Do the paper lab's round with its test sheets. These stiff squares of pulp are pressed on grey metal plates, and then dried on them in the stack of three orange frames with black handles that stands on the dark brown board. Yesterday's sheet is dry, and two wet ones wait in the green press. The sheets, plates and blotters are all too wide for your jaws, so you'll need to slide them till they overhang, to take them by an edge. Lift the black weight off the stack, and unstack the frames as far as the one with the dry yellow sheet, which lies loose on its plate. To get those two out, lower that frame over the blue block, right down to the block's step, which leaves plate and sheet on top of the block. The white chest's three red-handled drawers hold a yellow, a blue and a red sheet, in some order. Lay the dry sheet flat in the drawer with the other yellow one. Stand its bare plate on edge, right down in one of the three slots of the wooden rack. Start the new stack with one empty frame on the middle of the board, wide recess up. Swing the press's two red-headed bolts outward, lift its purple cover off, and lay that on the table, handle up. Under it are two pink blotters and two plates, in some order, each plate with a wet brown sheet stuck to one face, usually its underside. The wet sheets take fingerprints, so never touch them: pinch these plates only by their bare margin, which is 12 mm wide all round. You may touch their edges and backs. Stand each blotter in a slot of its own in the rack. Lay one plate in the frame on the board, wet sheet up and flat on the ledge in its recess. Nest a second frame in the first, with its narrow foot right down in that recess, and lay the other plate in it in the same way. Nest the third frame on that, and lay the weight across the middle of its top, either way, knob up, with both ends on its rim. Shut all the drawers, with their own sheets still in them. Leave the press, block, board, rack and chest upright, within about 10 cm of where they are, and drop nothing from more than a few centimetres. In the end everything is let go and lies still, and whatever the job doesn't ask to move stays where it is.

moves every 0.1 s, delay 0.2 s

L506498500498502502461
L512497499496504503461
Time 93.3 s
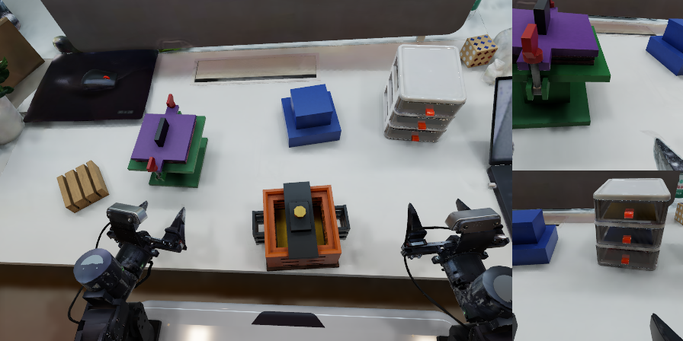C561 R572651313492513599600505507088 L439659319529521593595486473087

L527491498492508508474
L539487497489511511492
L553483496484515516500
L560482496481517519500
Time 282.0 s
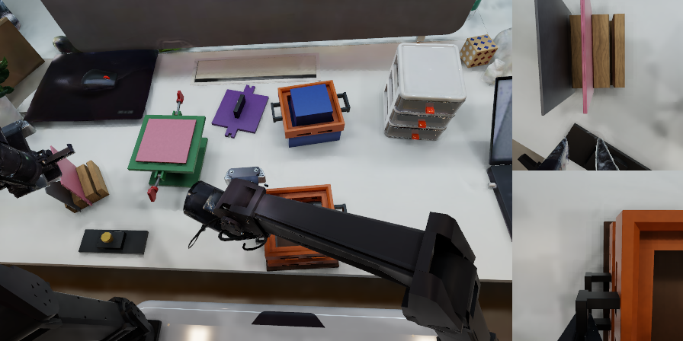C561 R486665311500594534600499504006 L382645329483594531587499550014

R501510501
R500514501500500501495
R500516501
R499513501
R498509501
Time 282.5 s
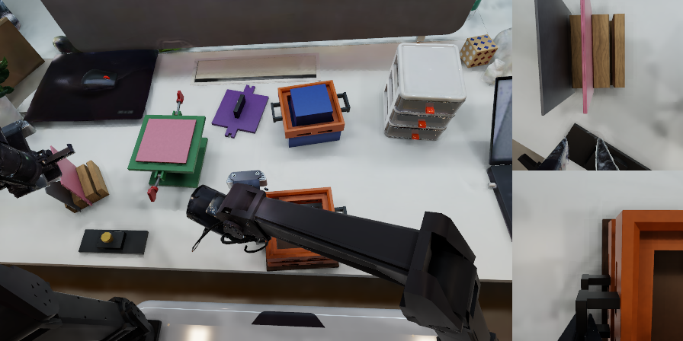C561 R486669311501594534600498504006 L382645329483594531587499550014

R498505501
R500503501
hold
hold
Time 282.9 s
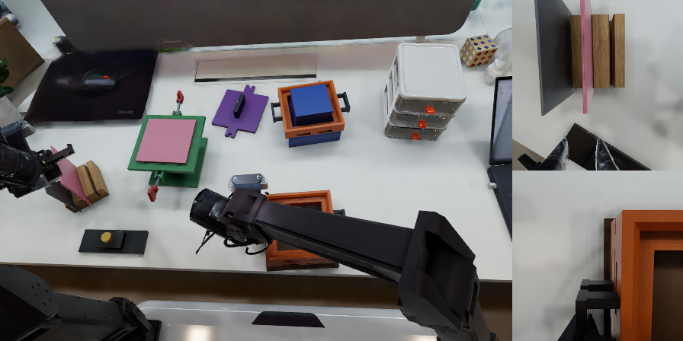C561 R486672311500594535600499504006 L382645329483594531587499550014

hold
R500501500500500500514 L500500500500500500485
R500500500500500500513 L500500500500500500485
R500500500499500500509 L500500500500500500495
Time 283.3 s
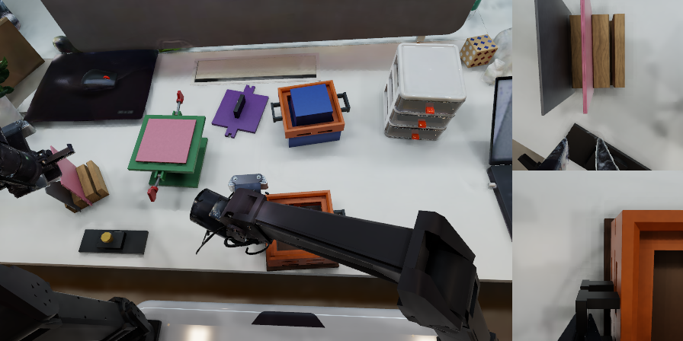C561 R486672311500594535600499504007 L382645329483594531587499550010

hold
hold
R498501498
R498497497 L503501504500502500500
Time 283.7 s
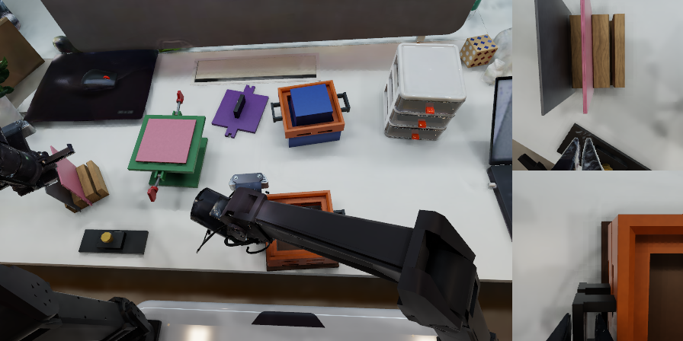C561 R487672312500594535600498503017 L382645329483594531587499550000

R498493497 L507501508501503500500
R498484495 L515503518502507501500
R498476493 L521505527504510501500
R499475492 L530508538505515501500
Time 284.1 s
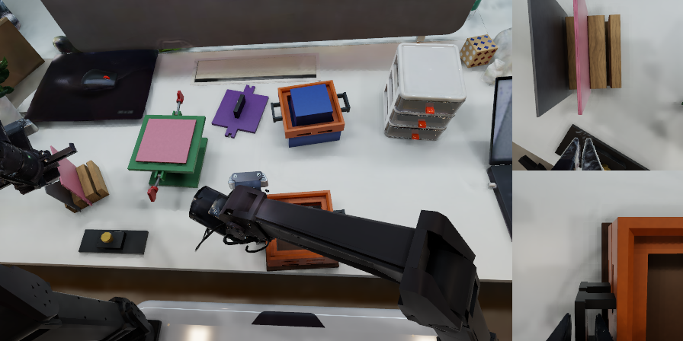C561 R486670312500594535600498503017 L383645330484593532588499548000

R500476492 L536510546506518501500
R501483494 L540510550507519501500
R501488495 L539509550507519502500
R500493496 L534507544506517502500
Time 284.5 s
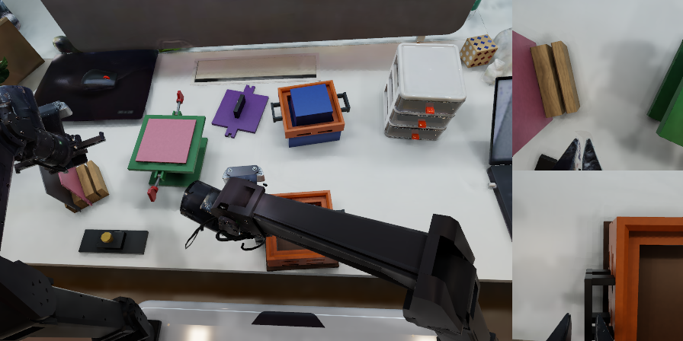C561 R486662310500594535600498504017 L393647342488591539594498533000

R499496497 L530506540506515502500
R499497497 L523503532505512501500
R499498497 L519502526504510501500
R499498497 L514501518503507500500
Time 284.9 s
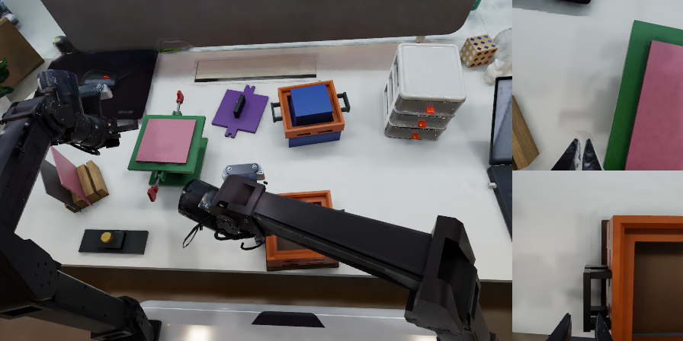C561 R486660310501594535600498504017 L408650358497588547600499510000

R499498498 L510501513503505500500
R499498498 L506500507502503500500
R499499498 L503500504
R499499498 L502501503
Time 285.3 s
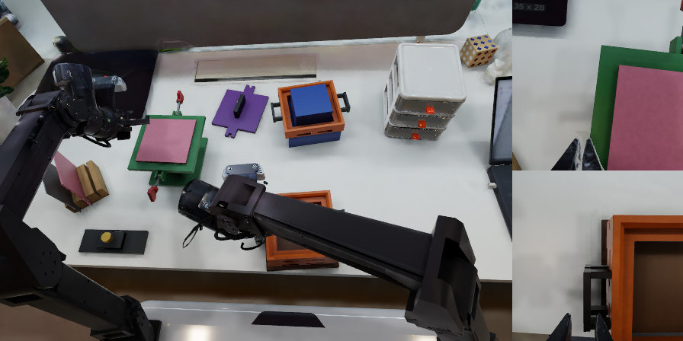C561 R486660310501594535600498504017 L413651364500587550600499502000

R499499498 L502500502
R499499498 L502500502
R499498498 L502500502
R499499498 L502500502
R499500498 L502500502
R499500498 L502500502
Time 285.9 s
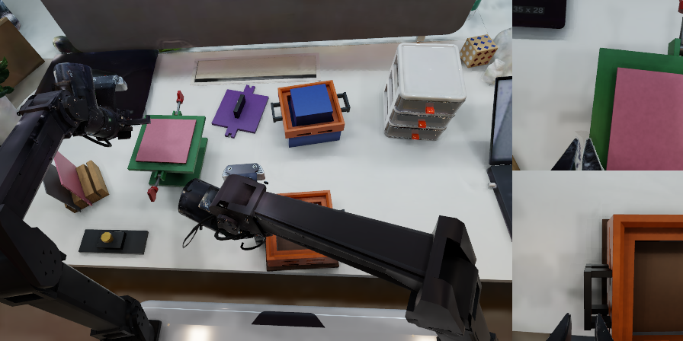C561 R486659310500594534600498504017 L413651364500586550600499502000

hold
hold
hold
hold
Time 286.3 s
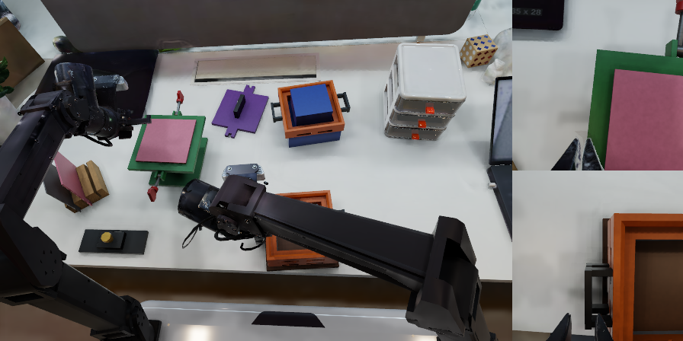C561 R486659309500594534600498504017 L414651365500586551600499501000

hold
hold
L500506500
L501513500
L502521499
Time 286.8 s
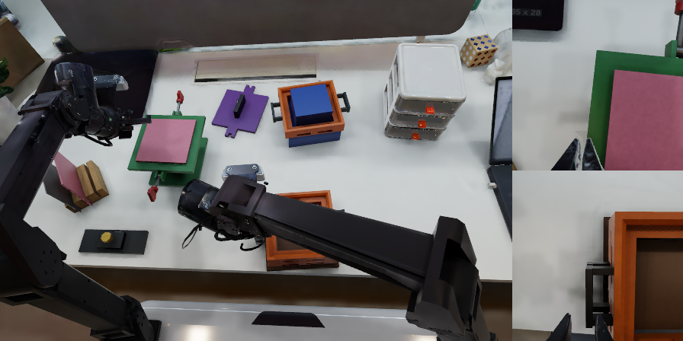C561 R486659309500594534600499504017 L414651365500586551600499501000

L502525499
L501520500
L500514501
L500506501
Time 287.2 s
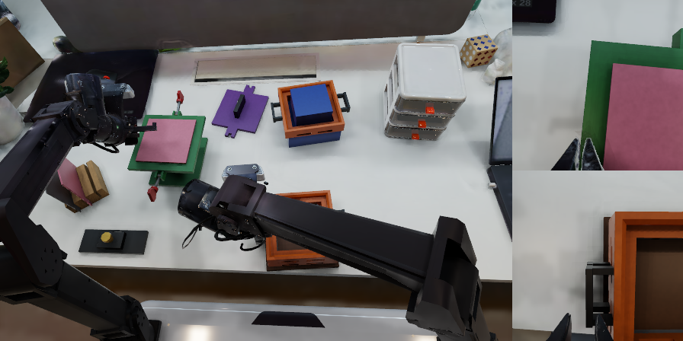C561 R486659309500594534600499504017 L414658365501586551600499500000

L499503499
L499502498
L499502498
L499502498
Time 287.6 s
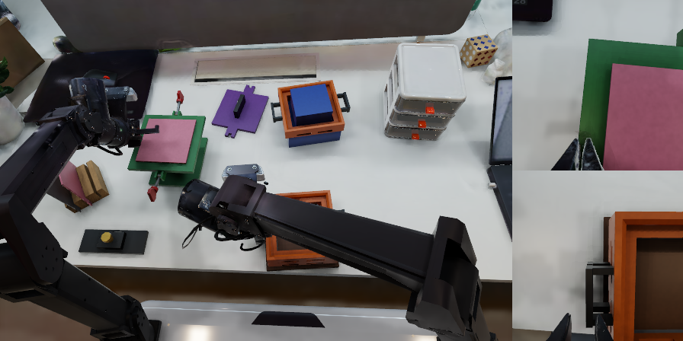C561 R486659309500594534600499504017 L415660365501586551600499500000

L499502498
L499502498
L499502498
L499502498
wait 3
L504500499
L508500499
L513500499
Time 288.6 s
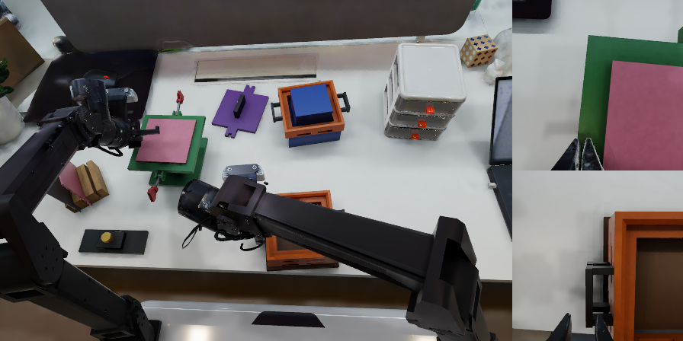C561 R486659309500594534600499504017 L415661365501586551600499500000

L515500498
L516500498
L517500498
L518500498
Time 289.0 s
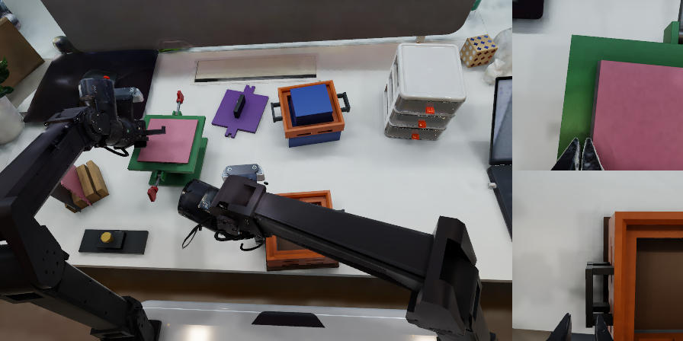C561 R486659309500594534600499504017 L418661365499586551600500501000

L518500498
L515500498
L513501497
L509499497
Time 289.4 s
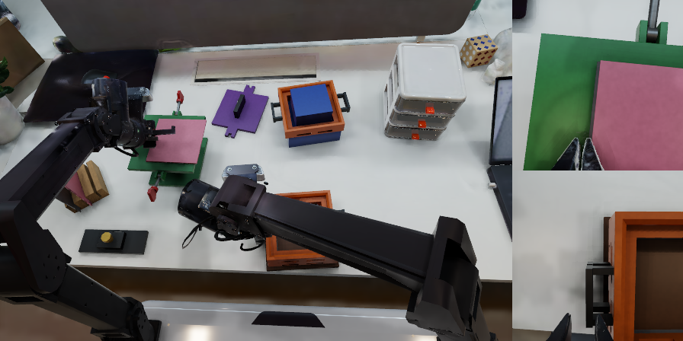C561 R486659309500594534600499504017 L423660364499586551600501500000

L507497498
L509497498
L512496498
L515495498
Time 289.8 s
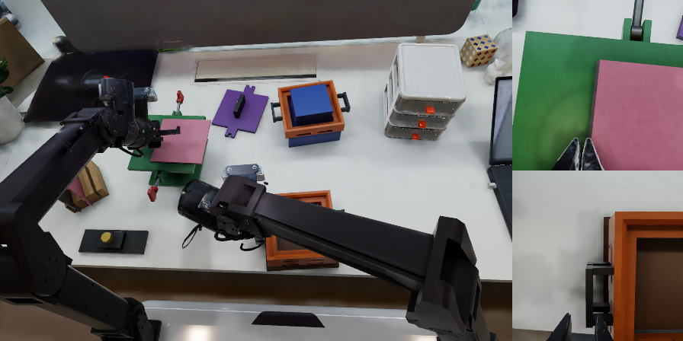C561 R486659309500594534600499504017 L426660364499586551600500501000

L516494498
L511489499
L505484499
L499475495
